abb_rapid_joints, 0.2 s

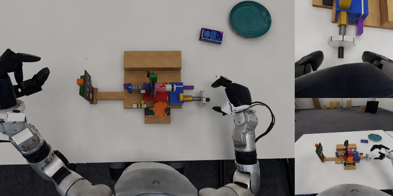R joints -4 -50 6 -6 -19 20 27, 328 -213 85, 9 59 -80, 99 7 16, 66, tips -22 42 120, -25 123 120, -53 46 56. L joints -19 51 30 -3 -11 10 -17, 317 262 391, 59 -79 -15, 46 18 87, 25, tips 7 67 123, 13 107 122, 51 52 62. Camera 147 23 832, 22 1 -98, 3 -100 0
T_ROB_R: MoveAbsJ [-4.3,-50.0,6.3,-5.6,-18.6,19.7,26.8], vmax, fine, tool0;
T_ROB_R: g_MoveTo 65.7;
T_ROB_R: Set_thumb [-22.2,41.9,120.2];
T_ROB_R: Set_index [-24.8,122.7,120.1];
T_ROB_R: Set_middle [-52.6,46.4,55.8];
T_ROB_L: MoveAbsJ [-19.2,50.6,29.6,-3.3,-11.2,9.7,-16.6], vmax, fine, tool0;
T_ROB_L: g_MoveTo 24.6;
T_ROB_L: Set_thumb [7.3,67.0,123.5];
T_ROB_L: Set_index [12.7,106.9,121.6];
T_ROB_L: Set_middle [50.8,52.1,61.7];

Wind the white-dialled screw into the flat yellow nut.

T_ROB_R: MoveAbsJ [-4.6,-48.5,10.7,0.0,-23.3,18.6,23.4], vmax, fine, tool0;
T_ROB_R: g_MoveTo 33.9;
T_ROB_R: Set_thumb [-20.7,54.5,120.3];
T_ROB_R: Set_index [-22.4,112.9,120.1];
T_ROB_L: g_MoveTo 30.1;
T_ROB_L: Set_thumb [7.3,67.1,123.4];
T_ROB_L: Set_index [12.5,106.2,121.4];
